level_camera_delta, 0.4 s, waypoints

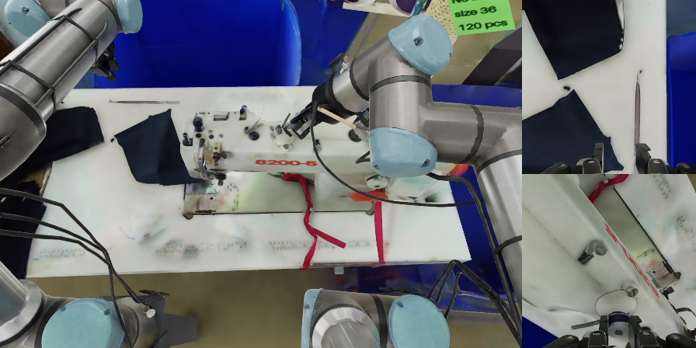R 78 548 377, -43 88 20, -59 -10 -80, 22. L -394 658 626, 0 100 -1, -2 1 100, 34. Camera 851, 2 90 44, 100 -2 0

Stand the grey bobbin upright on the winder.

R500504500501500500478 L500500500500500500501
